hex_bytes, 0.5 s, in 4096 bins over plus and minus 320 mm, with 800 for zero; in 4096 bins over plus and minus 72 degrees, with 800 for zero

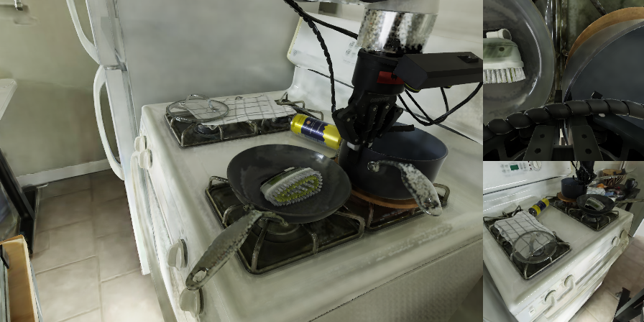R 205 238 417, -1 100 -1, 90 2 43, 6. Camera 354, 2 53 85, 100 -4 0

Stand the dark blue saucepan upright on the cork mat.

8017FF7FE802803801FFE
